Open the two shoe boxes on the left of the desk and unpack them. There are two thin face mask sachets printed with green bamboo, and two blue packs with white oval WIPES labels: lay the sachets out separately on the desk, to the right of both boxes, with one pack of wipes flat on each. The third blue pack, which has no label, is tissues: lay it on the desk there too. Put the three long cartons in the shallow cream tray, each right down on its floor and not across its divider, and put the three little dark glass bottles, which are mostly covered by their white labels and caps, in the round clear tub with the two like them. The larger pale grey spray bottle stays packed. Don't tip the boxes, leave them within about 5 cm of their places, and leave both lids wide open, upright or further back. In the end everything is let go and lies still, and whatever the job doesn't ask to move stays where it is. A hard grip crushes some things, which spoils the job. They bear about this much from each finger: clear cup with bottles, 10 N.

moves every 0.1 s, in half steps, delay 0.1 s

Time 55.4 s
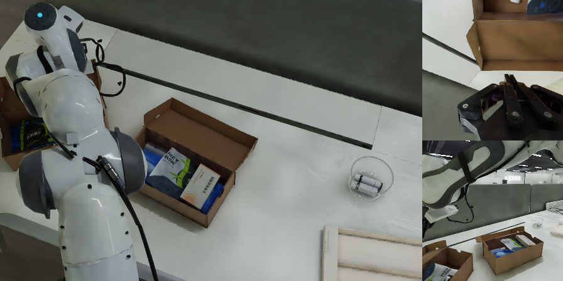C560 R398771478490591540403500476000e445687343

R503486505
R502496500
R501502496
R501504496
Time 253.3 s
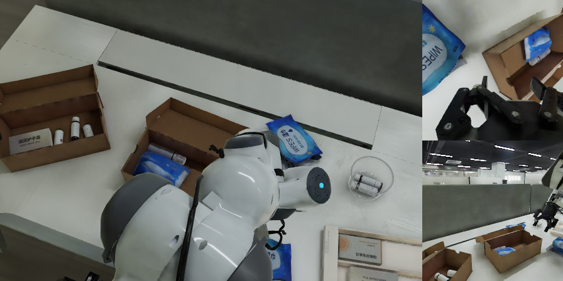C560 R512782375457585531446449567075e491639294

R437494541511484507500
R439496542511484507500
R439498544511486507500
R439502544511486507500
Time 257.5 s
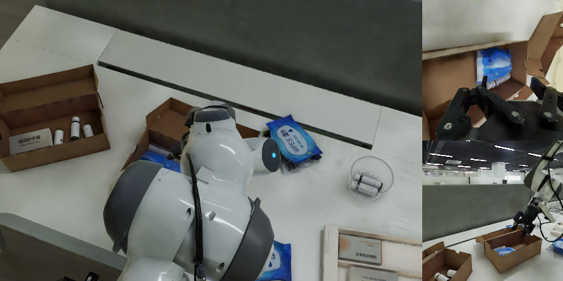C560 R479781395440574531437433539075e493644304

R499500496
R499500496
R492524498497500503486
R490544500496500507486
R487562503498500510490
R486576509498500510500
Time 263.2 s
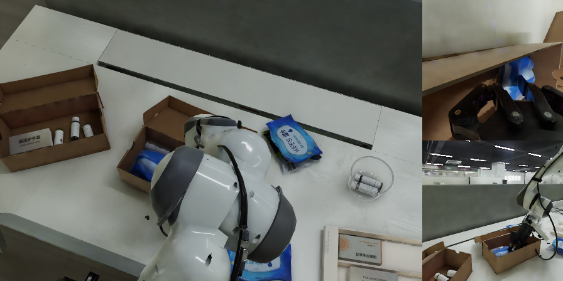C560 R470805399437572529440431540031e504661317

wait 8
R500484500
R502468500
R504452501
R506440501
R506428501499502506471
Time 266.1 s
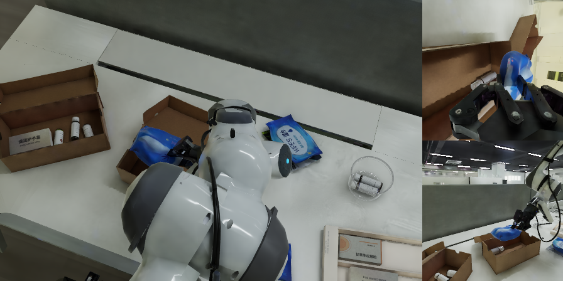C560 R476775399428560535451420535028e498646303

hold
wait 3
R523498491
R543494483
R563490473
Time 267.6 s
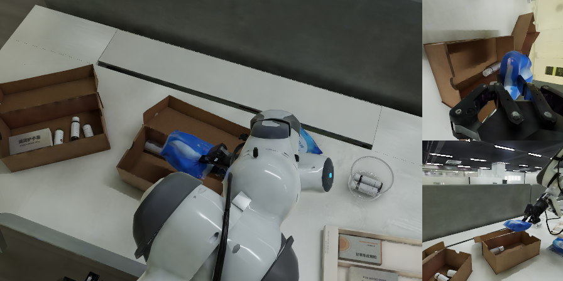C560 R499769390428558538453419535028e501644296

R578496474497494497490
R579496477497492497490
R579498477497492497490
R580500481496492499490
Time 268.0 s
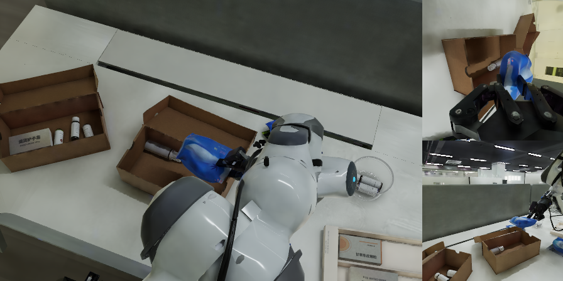C560 R510766386428559537452420535028e503645294

R582504483498492500490
R583508486498490502490
R585510488498490502490
R588514493498490502490
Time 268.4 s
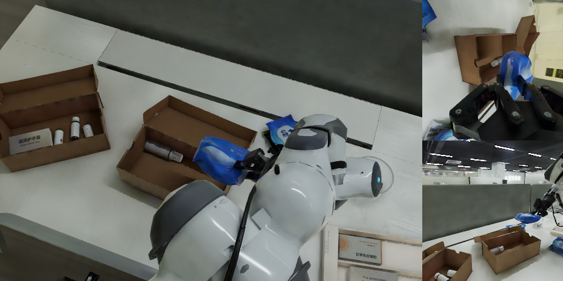C560 R520763383428559536451420534028e506646292

R589516497498490502490
R588526499498490502490
R588534499496490501490
R584550498496488501490
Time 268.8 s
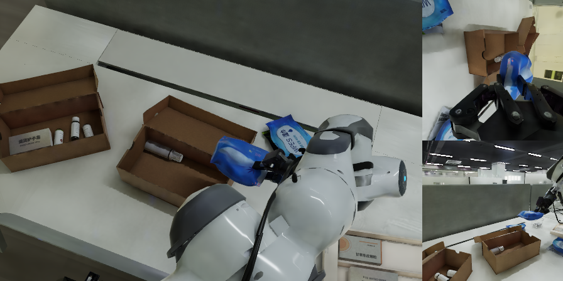C560 R532762382427559534450419532028e512651293

R580562500496488501490
R570578499498488502490
R562590499498488502490
R549600499498488502490
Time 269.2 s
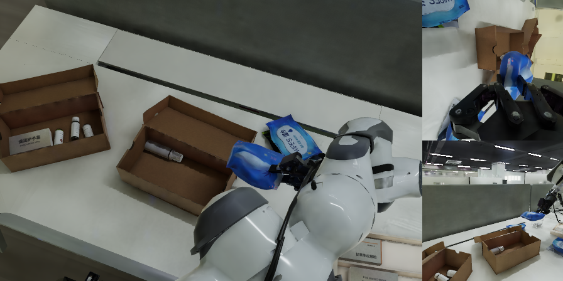C560 R541768381426559532450419531028e519658294

R541604499498486502490
R533608497498486500490
R530610496500486498490
R527610498500486498490
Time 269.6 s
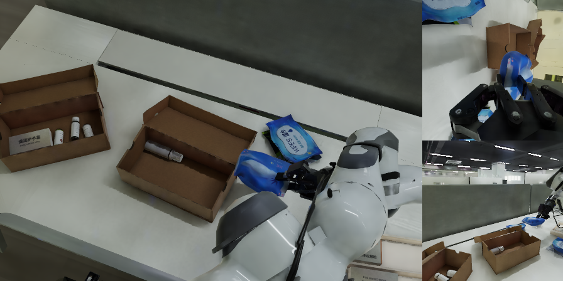C560 R545778381424557530451419531028e525667296

R525612497501486496490
R523610497501484496490
R519604498501484496490
R517592498499486496490
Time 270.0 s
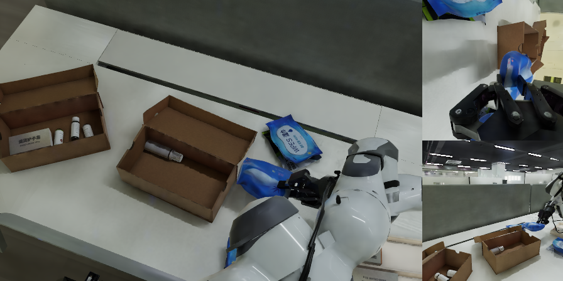C560 R547789380423556529451418529028e529675298

R515584497499488496490
R511574496499488494490
R510568494499488494490
R508558494499488494490
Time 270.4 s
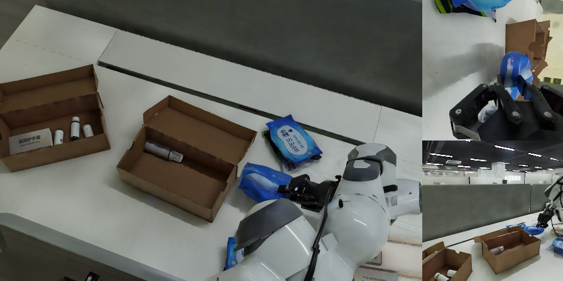C560 R548795381422556528451418529028e531681300

R508556494499488494490
R508556494499488494490
R506560493499490494490
R504562493499490494490
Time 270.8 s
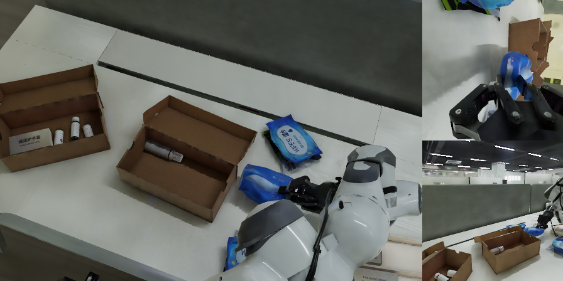C560 R548797381422556528451417529028e532683300

R504560491499490494490
R506556493497490493490
R506550493498490491490e498530528
R506546493498490491490
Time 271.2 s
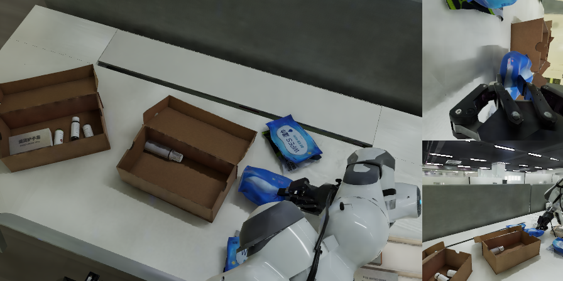C560 R548799381422555528452417529028e532685301

R503544495500490492490
R503540497499490494490
R502534498499492496490
R502526498501494496490
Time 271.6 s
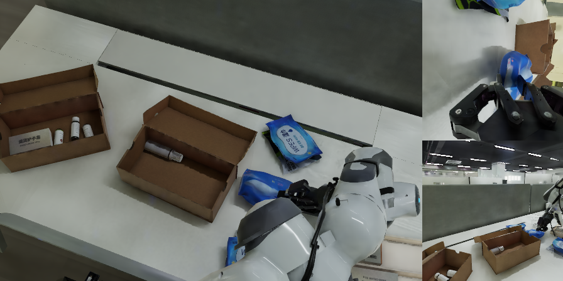C560 R548803380422557525449419528028e532686303

R503516497
R505506497
R505498497
R502496498
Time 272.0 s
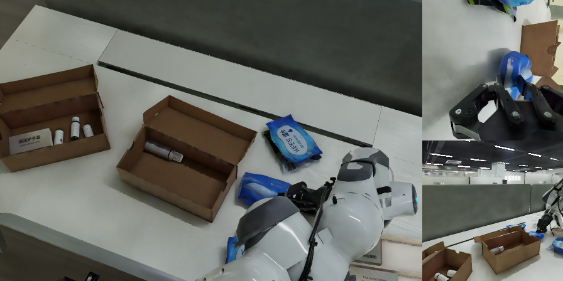C560 R549805380422558524447419526028e532688304

R498494498
R497496497
R497496497
R497496497
R497496497
R497496497
R497496497
R497496497
R497496497
R497496497
R497496497
R496496499
R496496499
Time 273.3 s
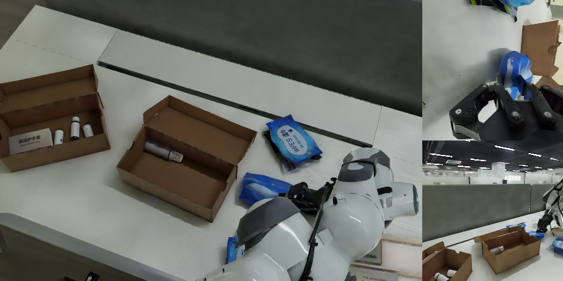C560 R549805380422558524447419526028e532688304

R498496500
R500496500
hold
R500498500498500500519
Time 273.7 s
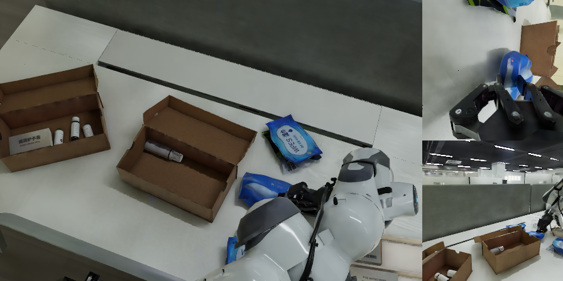C560 R549805380422558524448419526028e532688304

R500500500498500500519
R500502500498500500519
R500502500498500500513
hold
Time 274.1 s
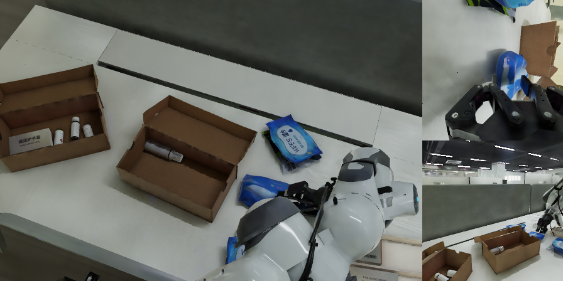C560 R549804380422558524447419526047e532688304

hold
hold
hold
hold
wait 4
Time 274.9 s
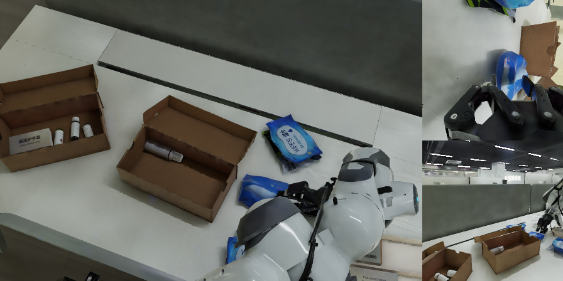C560 R549805380422558524447419527047e532688304

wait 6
R515490495
R528480492
R540466488
R546454488
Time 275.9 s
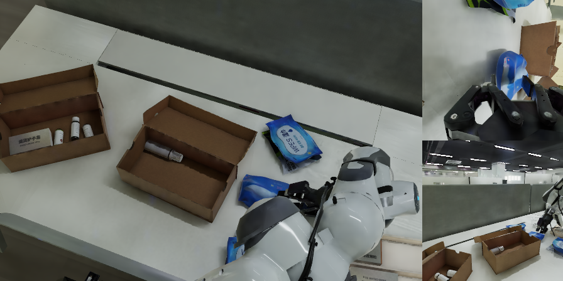C560 R550803380423559523447420527047e532687303

R537438490498504500500
R526428492497508497500
R503424497495510495500
R480422500493510494500
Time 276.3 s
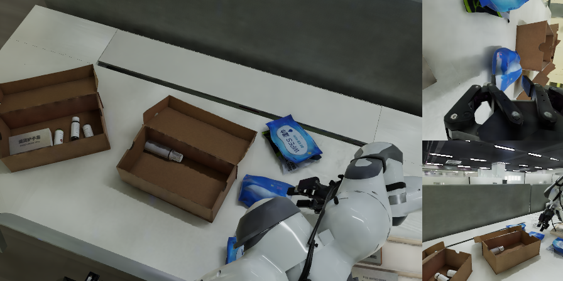C560 R556795379425561524446422530047e531682302

R452436506493512494500
R433452514494514492500
R420470519494516490500
R414480520494516490500
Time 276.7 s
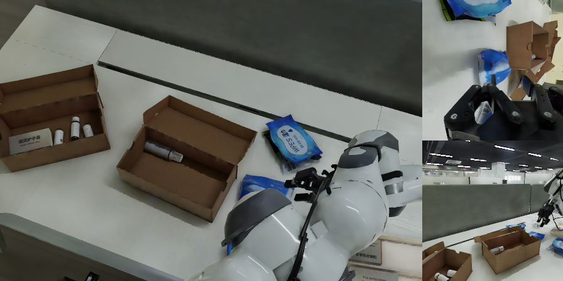C560 R549787381428565524444425535047e525671301

R412484519494516490500
R414484518496516491500
R418484518496516491500
R420484517496516491500
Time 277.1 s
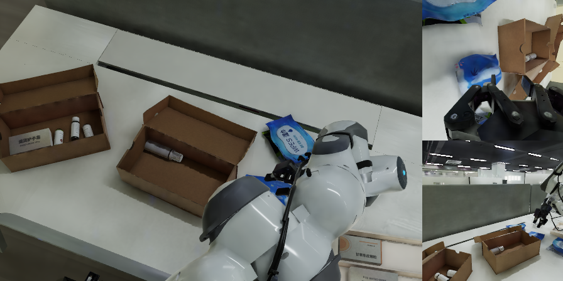C560 R538786384431569524443429540047e519663302

R422484517496516491500
R422486519496516491500
R422488519496516491500
R422488519496516491500
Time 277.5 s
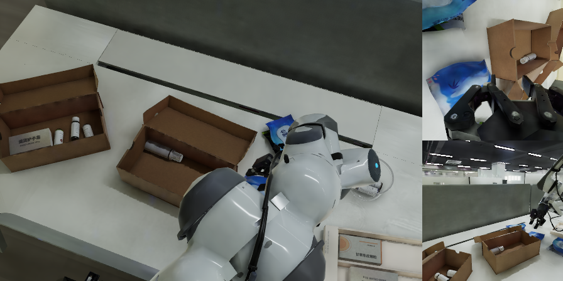C560 R525785387436573525442433546047e511655303

R424490520494516490500
R424490520494516490500
R425490522494516490500
R425492522496516491500
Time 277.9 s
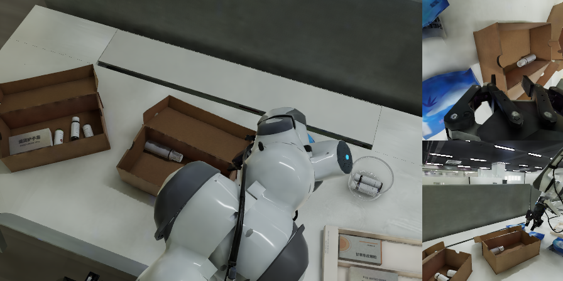C560 R513784390440576525441438551047e504651304

R426492520496516491500
R426492520496516491500
R428492521496516491500
R428492521496516491500
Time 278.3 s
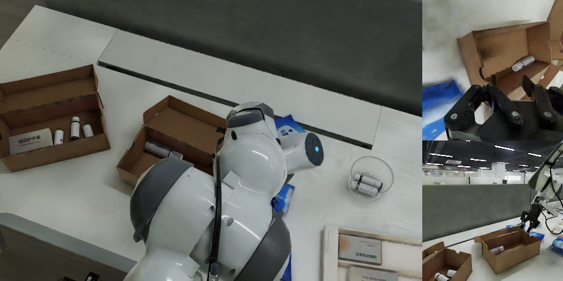C560 R501784393445580525441442556047e497647305

R428492521494514490500
R428492521494514490500
R427492523496516491500
R427492523496516491500
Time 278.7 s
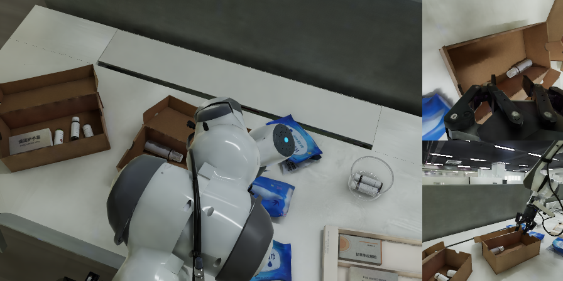C560 R490784396450583524441447561047e491645306

R427494523496516491500
R428494521496516491500
R427494523495516493500
R427494523495514493500
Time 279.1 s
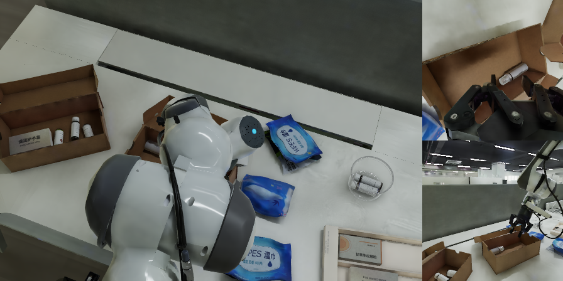C560 R479784399455586524442451565047e486644308

R429494523494514492500
R429494523494514492500
R430494521494514490500
R432496520494514490500
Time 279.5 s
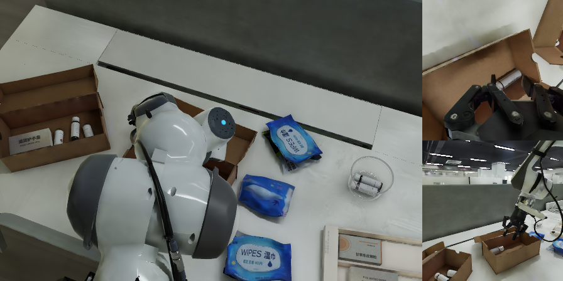C560 R466784403459588523444456570047e480643310

R432496520494512490500
R432496520494512490500
R434498520494512490500
R436498522494512490500
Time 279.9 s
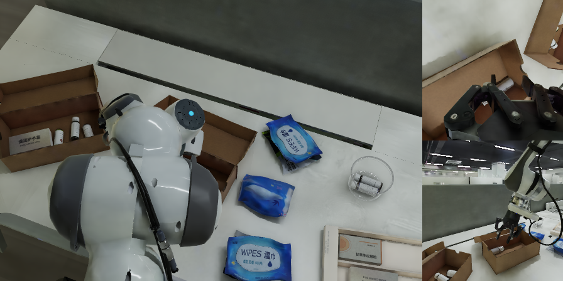C560 R454784406464591521446461575047e474643312

R437498525494512490500
R436498529494512490500
R435498533494514490500
R433498534494514490500
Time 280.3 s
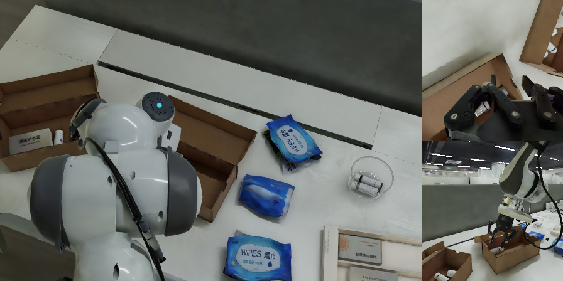C560 R443784407470593519448467579047e467644314

R432500536494512492500
R432502536495512493500
R432504538494512492500
R432510538494512492500
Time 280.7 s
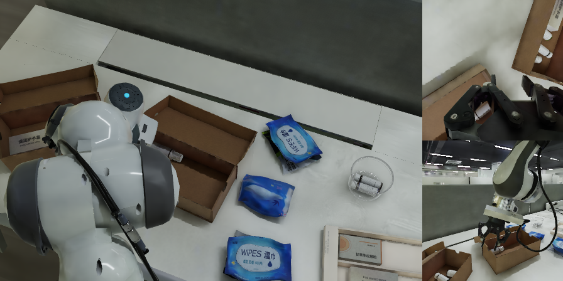C560 R432782410475595518450471582047e460644315

R428514537491512494500
R428516537489512493500
R428518537489512493500
R430518540489510493500
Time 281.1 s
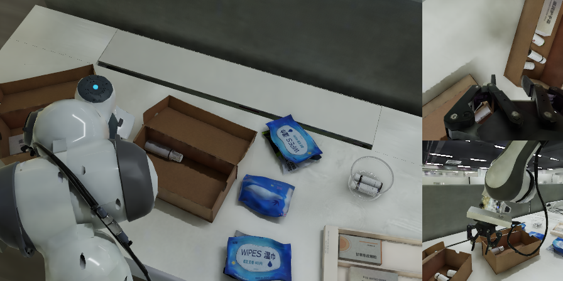C560 R420781413480597517454476585047e453646316

R428518539490510492500
R430518540490510492500
R428520539490510492500
R428520539490512492500
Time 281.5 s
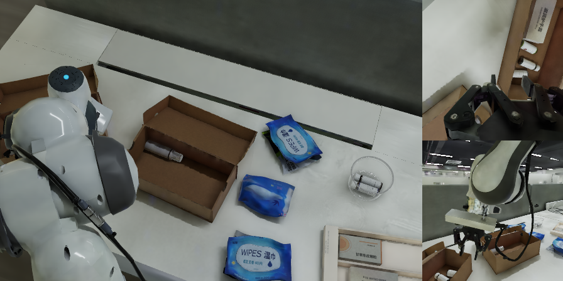C560 R409781416484598514457480588047e446649318

R428520539490512492500
R427520541490510492500
R427520541490510490500
R427520541488510489500
